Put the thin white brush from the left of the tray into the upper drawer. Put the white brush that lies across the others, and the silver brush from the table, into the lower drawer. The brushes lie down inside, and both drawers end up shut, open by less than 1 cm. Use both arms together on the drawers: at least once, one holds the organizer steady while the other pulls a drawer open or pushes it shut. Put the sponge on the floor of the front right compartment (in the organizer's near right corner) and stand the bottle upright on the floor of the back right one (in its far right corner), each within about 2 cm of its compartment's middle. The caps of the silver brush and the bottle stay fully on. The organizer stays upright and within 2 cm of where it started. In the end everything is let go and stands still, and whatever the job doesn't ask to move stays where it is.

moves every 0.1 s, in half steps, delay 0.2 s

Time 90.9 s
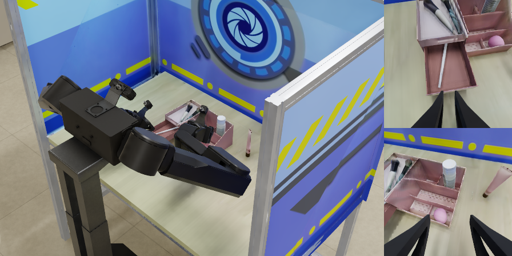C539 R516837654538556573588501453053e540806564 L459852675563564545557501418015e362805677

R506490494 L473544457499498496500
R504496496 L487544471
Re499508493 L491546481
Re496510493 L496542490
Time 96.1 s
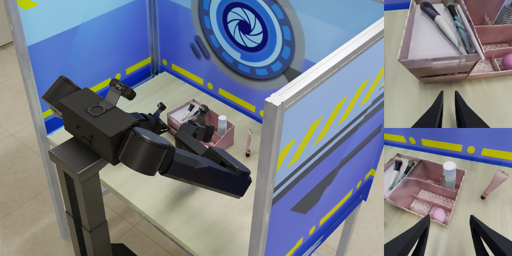C539 R517836654539555574589500454053e540806563 L474862688566559547558499419015e372812677

L451482494501510499500
L455488499503506500500
L466490491500506500500
L475490488500506500500
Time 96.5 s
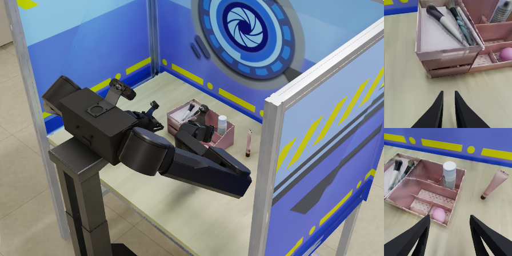C539 R517836654539555574589500454053e540806563 L467859689569556545554500416015e364807677

L473490492500506500500
L472492494
L470494495500504500500
L473494492
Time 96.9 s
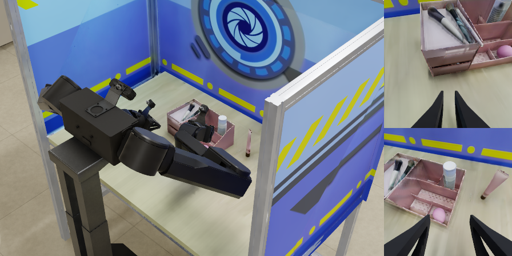C539 R517836654539555574589500454053e540806563 L464857688571556543551500414015e361804677

L476496492
L483496491
L488498490
L489498491
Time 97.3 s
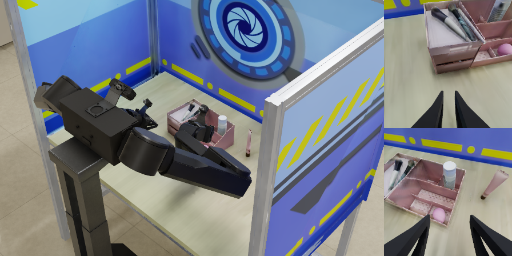C539 R517836654539555574589500454053e540806563 L462857688572555542551500414015e358803677

L489500491
L489500491
L490500495
L494498497
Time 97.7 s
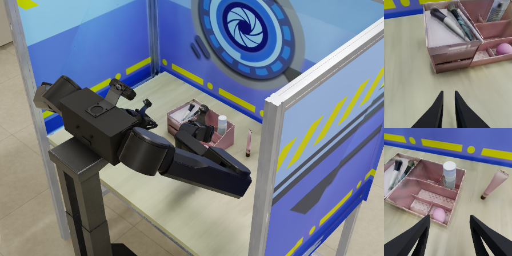C539 R517836654539555574589500454053e540806563 L462856688572555542550500414015e358802677

hold
hold
hold
hold
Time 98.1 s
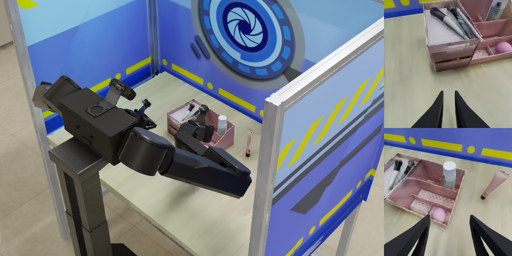C539 R517836654539555574589500454053e540806563 L461856687572556541550500413015e357802677

hold
hold
hold
hold
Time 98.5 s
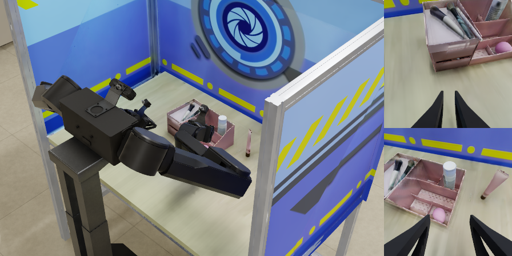C539 R517836654539555574589500454053e540806563 L461856687572556541550500413015e357802677

hold
hold
hold
hold
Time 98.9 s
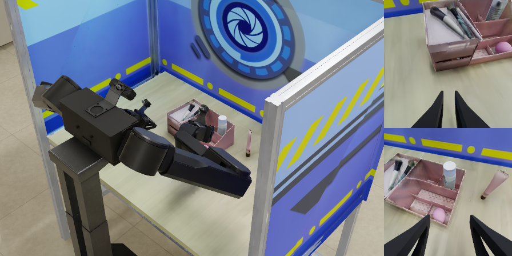C539 R517836654539555574589500454053e540806563 L461856687572556541550500413015e357802677

hold
hold
hold
hold
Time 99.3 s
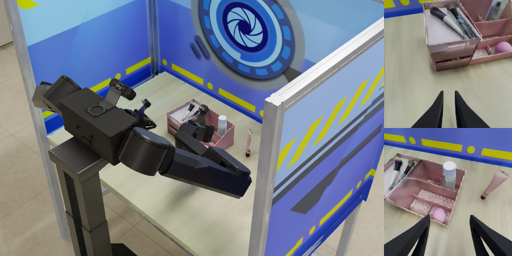C539 R517836654539555574589500454053e540806563 L461856687572556541550500413015e357802677

done
